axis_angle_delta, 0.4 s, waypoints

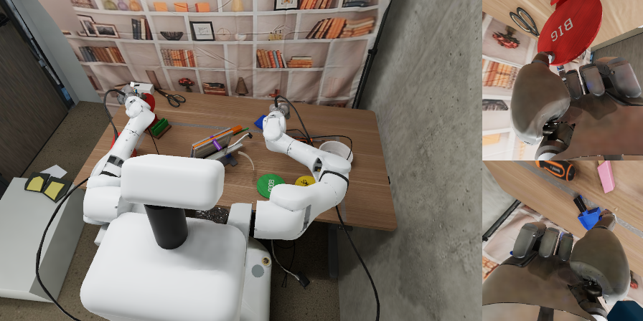R 711 -213 140, 20 -22 -95, -90 34 -26, 81, tips -75 -119 231, -73 -216 231, -31 -148 132, -10 -150 128, 9 -157 121. L 752 460 195, 51 -14 -85, 30 95 2, 4, tips -52 163 212, -54 177 214, -28 156 122, -8 158 118, 12 163 109. Camera -287 -155 1106, 61 7 -79, 11 -99 0

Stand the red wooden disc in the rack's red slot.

right position: -4.3 1.9 0.3; rotation: 0.94 -0.09 -0.33 17.7; gripper: 9.3; thumb: -0.1 0.4 -0.1; index: -0.2 -0.5 -0.1; ring: 0.0 0.0 0.0
left position: 0.0 0.0 0.0; rotation: 0.61 -0.78 0.14 0.1; gripper: 0.0; thumb: 0.0 -0.1 0.0; index: 0.0 0.0 0.0; middle: 0.0 0.0 0.0
